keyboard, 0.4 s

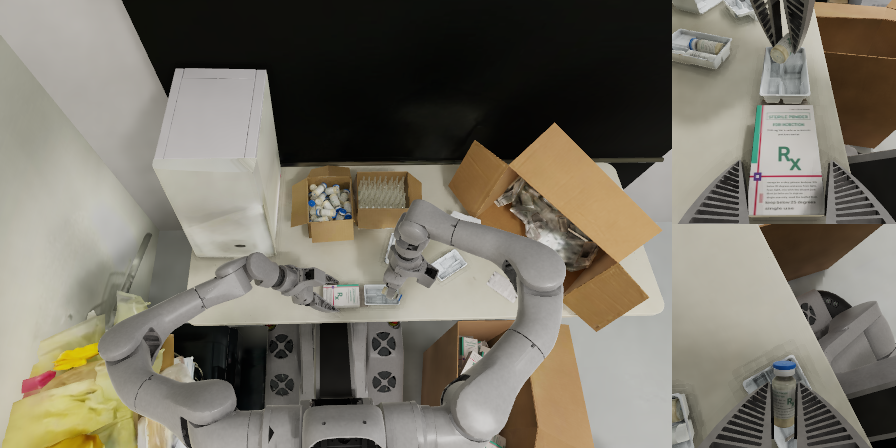R 189 1280 399, -5 99 -14, -45 -15 -88, 22. L 13 1311 397, 64 77 2, 2 0 -100, 81. Camera 1335, 1 90 44, 100 -1 0

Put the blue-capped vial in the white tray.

R> a29 f3 s7 k2 q21 j1 x3 L> x4
